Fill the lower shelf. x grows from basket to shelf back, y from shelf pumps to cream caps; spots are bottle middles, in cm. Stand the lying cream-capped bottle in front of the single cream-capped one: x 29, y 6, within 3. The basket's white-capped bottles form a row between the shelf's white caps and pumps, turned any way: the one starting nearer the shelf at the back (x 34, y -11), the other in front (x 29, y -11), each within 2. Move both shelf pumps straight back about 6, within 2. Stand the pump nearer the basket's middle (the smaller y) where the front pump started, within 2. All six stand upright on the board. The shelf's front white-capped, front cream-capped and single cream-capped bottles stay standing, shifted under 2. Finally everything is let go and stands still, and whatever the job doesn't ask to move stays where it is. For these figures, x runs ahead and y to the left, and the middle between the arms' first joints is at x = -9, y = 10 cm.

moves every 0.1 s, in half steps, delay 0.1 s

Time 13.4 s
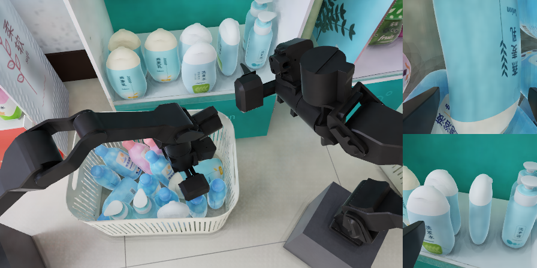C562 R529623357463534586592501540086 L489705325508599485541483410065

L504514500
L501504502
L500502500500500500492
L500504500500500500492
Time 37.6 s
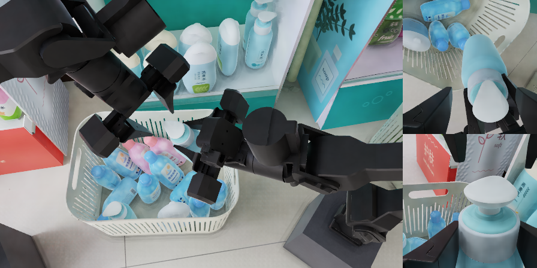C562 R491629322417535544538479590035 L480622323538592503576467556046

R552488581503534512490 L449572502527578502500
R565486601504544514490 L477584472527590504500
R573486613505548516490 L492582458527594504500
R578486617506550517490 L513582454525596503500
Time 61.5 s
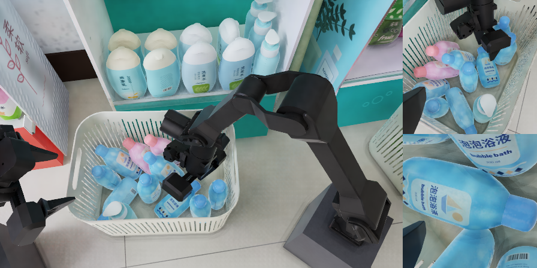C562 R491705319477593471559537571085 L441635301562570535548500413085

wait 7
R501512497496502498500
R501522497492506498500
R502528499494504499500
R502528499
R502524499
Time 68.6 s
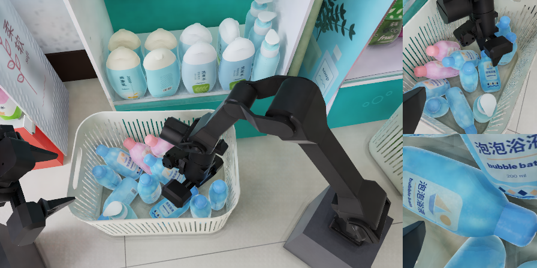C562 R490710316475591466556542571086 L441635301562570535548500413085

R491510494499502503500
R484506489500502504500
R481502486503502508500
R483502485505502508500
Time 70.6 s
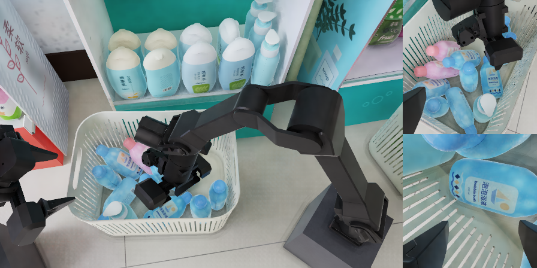C562 R479692308473590466568543559054 L441635301562570535548500413085

hold
hold
hold
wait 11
R510512508502500499530
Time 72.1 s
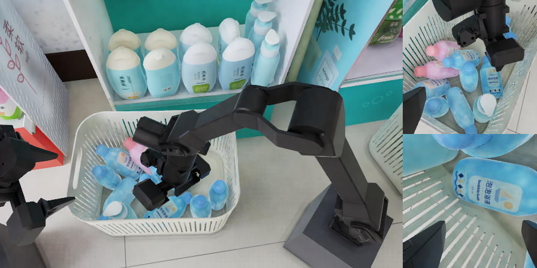C562 R479692307473590465568543559056 L441635301562570535548500413085

R519522514503496498530
R529534515503494498517
R529538515502494499500
R524542511502494499500
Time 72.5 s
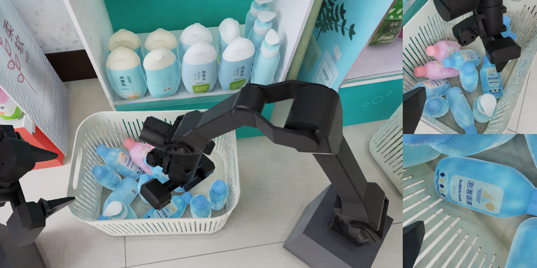C562 R483697310475591466567541562086 L441635301562570535548500413085

R521546510503494501500
R515546505502494503500
R510544501500494504500
R503534498
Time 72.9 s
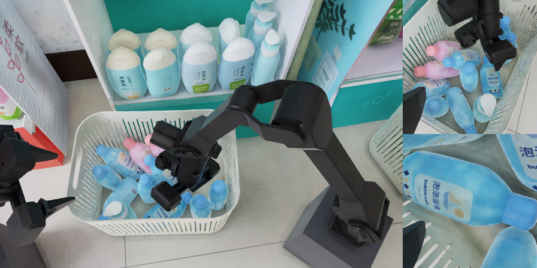C562 R486706312475591467564542565086 L441635301562570535548500413085

R501528497
R498522497
R498518497
R488510496500506504500
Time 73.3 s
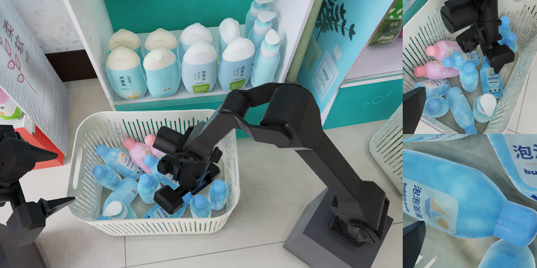C562 R486711311475591466563542566086 L441635301562570535548500413085

R480504494500512507500
R478500495499514506500
R480500499498514504500
R486502500499512503500
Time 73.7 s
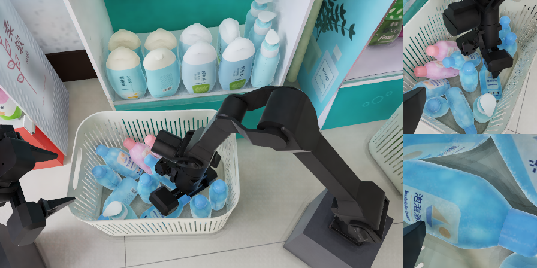C562 R483712311469590469567544560086 L441635301562570535548500413085

R487500499499510503500
R493500497
hold
hold
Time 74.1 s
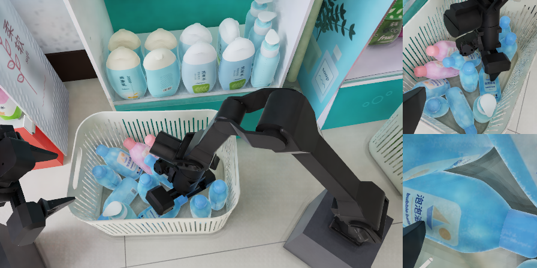C562 R481712311466589470569545557086 L441635301562570535548500413085

hold
R499498498498502501500
R498496497
R496490500497506499500
R497488502495508496500
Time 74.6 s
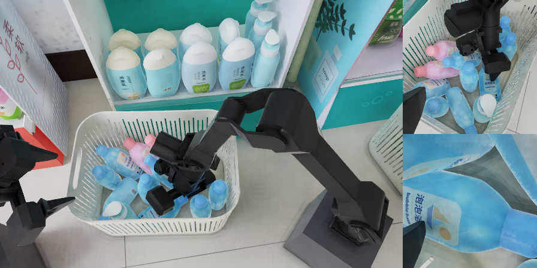C562 R481711310466589470570545555086 L441635301562570535548500413085

R493482504493510490500
R492478503490510485500
R494466502493508490500
R496460500
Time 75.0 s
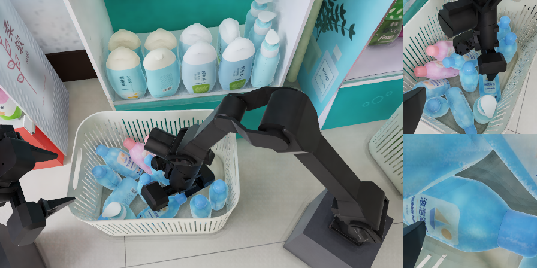C562 R480707311472590468577542548086 L441635301562570535548500413085

R497474499
R497490499
R500498500
hold
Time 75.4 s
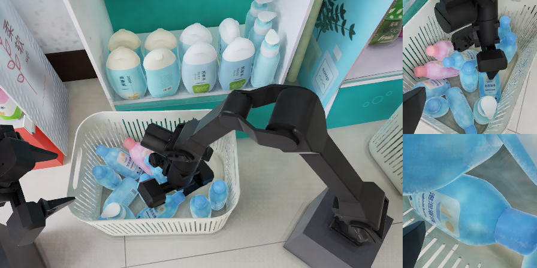C562 R480704311471590468577542548086 L441635301562570535548500413085

hold
R498492501499502503500
R496486500500504507500
R496480500500506507492
R494474502502506506492
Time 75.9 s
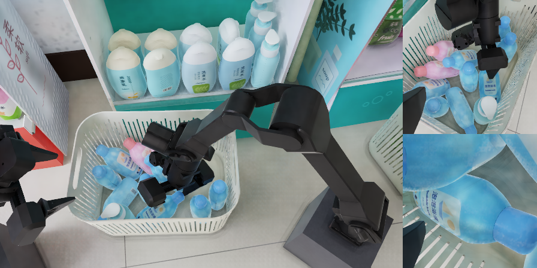C562 R479702311468589469577544547083 L441635301562570535548500413085

R496472500500510507487
R491470497499512510493
R492476495500508507487
R485474488499502506500
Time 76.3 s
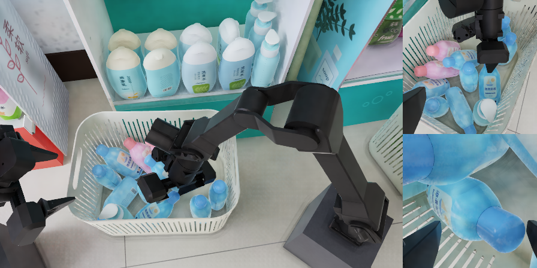C562 R478696311461588472578548541065 L441635301562570535548500413085

R488480489500502504488
R488484489500500507500
R493492493500500504493
R494494494
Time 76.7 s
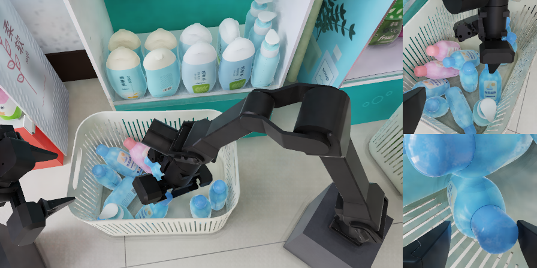C562 R476693308458586471576551541054 L441635301562570535548500413085

hold
hold
hold
hold
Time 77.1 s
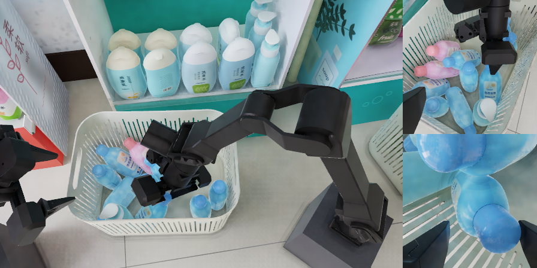C562 R475693308458586472576551541050 L441635301562570535548500413085

hold
R501500502502500499492
R508500505501500497492
R507500503500500500485
R507500503500500500485
R504500502500500500485
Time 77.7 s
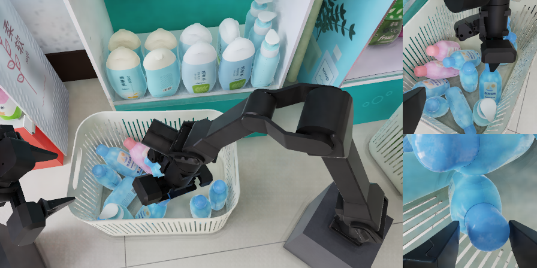C562 R476693309458587472576550541028 L441635301562570535548500413085

R501498502500500500485
R502498499500500500485
R500496500500500500485
R502490499500500500492
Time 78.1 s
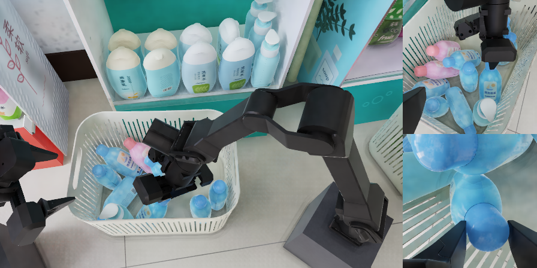C562 R477693309459587472576550541025 L441635301562570535548500413085

R502486499500500500492
R502480499501498497492
R502476499502498496490
R506478501509494487490
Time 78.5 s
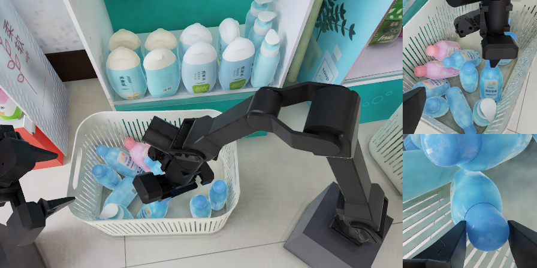C562 R477689309460588472577548542025 L441635301562570535548500413085

R512482504513492480490
R513484509517484475490
R515488512519480474490
R512490518520470480490
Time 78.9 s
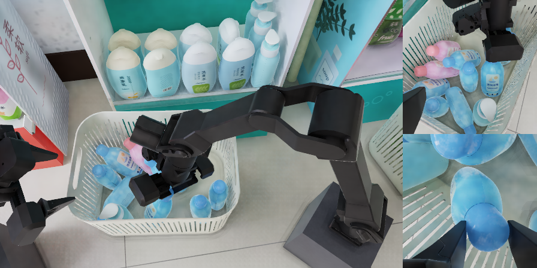C562 R479686310477595479578531554025 L441635301562570535548500413085

R515494524520464480490
R510500520519460485490
R503500512517460489490
R502504506512468492490
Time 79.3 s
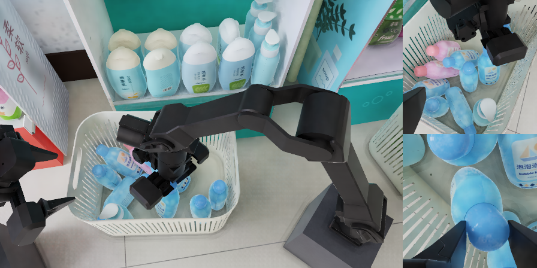C562 R481685314492599487563515576025 L441635301562570535548500413085

R500502504508476497490
R499502503504490500490
hold
hold
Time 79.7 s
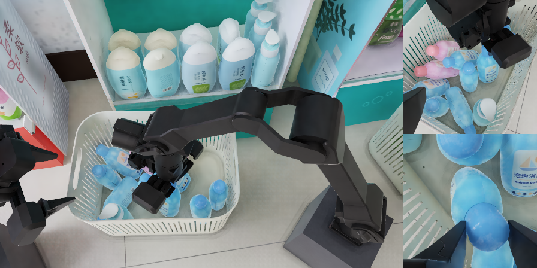C562 R481686314494599490555511583025 L441635301562570535548500413085

hold
hold
R502500499505520492490
R502500496511542484490
R496502493515550476490
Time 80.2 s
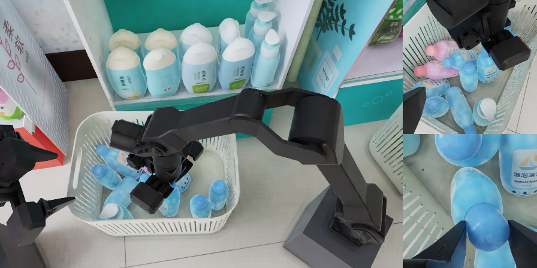C562 R481685314498600494566506575025 L441635301562570535548500413085

R488504493516546473490
R488506496512528478490
R492508498507514486490
R498510501503506493490
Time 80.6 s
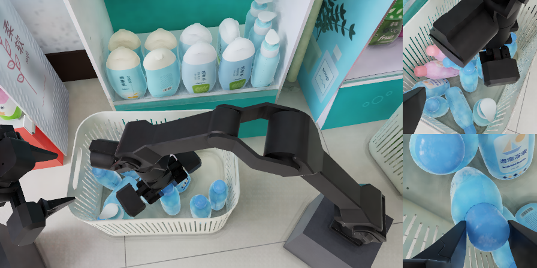C562 R479687313513599502580489559025 L441635301562570535548500413085

R500508500
R500506500
R500504500
R500502500500500500514
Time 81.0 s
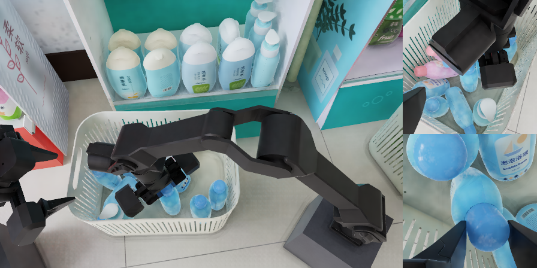C562 R479688313514599502581488558025 L441635301562570535548500413085

R502502499500500500512
R503502501502500499509
hold
hold
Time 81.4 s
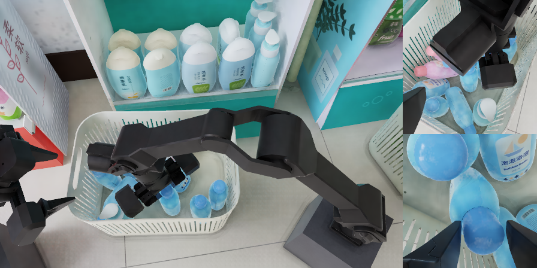C562 R479688313514599503580487558036 L441635301562570535548500413085

hold
hold
hold
R500500500500500500514
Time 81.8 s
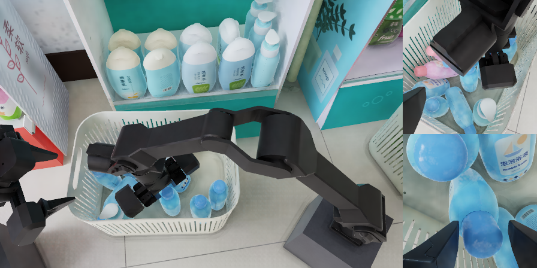C562 R479688313514599503580487558036 L441635301562570535548500413085

R500500500500500500514
R500500500500500500506
hold
hold
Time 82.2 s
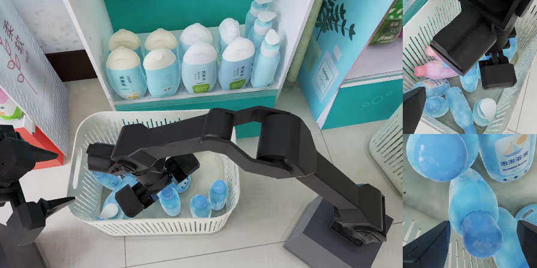C562 R479688313514599503580487558049 L441635301562570535548500413085

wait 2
R499500498499524503500
R499500498500548507500
R501500497501574509500
R501500497500588512500
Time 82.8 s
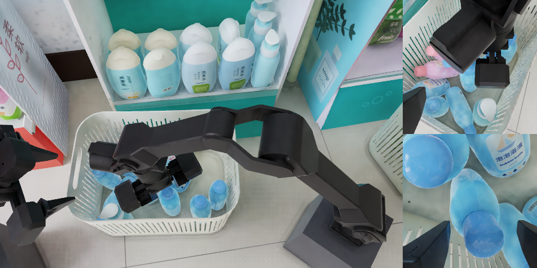C562 R479688313511599501594490533049 L441635301562570535548500413085

R501498497501592513500
R501500497500590512500
R499500498499574510500
R499500498501562509500
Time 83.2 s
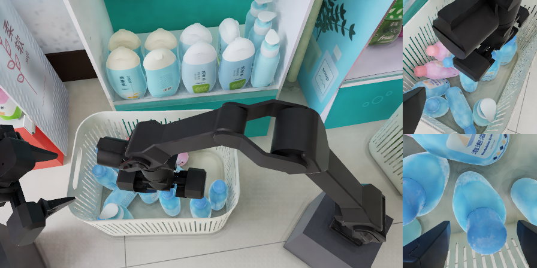C562 R479688312503600499596497472049 L441635301562570535548500413085

R499500498500532504500
R500500500499510503500
hold
hold
